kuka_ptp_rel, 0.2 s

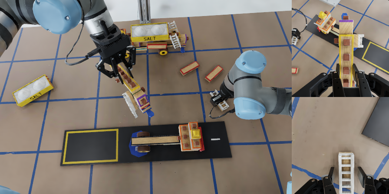R joints 81 -73 122 -141 -90 144, 501 -322 20, 1 0 -100, -45 89 -1, 54. L joints -100 -113 -73 -106 72 -218, 510 62 258, -40 -25 -88, -51 86 -1, 32. Camera 197 -27 807, 40 4 -92, -3 -100 -6

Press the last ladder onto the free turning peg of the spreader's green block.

R: PTP_REL {A1 0.06, A2 0.31, A3 -0.26, A4 0.20, A5 -0.05, A6 -0.02}
R: GRIP(13.6)
L: GRIP(0.2)
